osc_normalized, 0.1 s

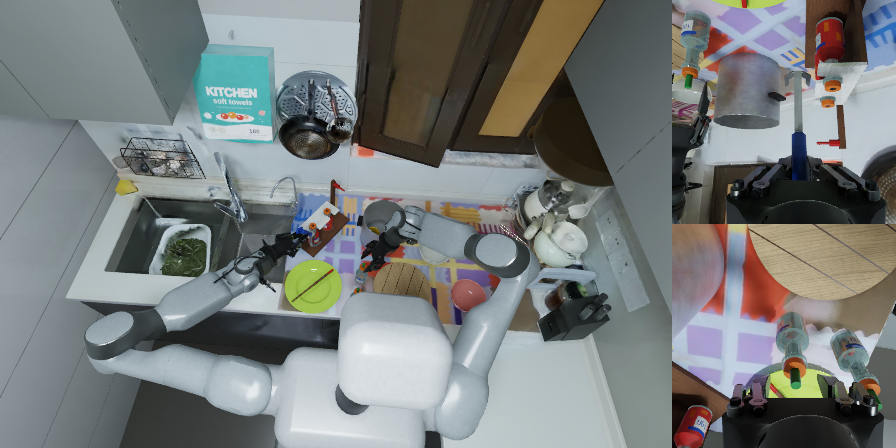R 489 -36 138, -9 41 -91, -98 -20 0, 55. L 525 178 276, 74 -56 -36, 60 80 0, 17. Camera -89 42 1349, 52 3 -85, 9 -100 2

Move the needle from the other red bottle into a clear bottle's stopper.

[0.000, 0.000, 0.000, 0.000, 0.000, 0.000, -0.25, 0.039, -0.041, -0.027, 0.013, 0.012, 0.010, 0.94]
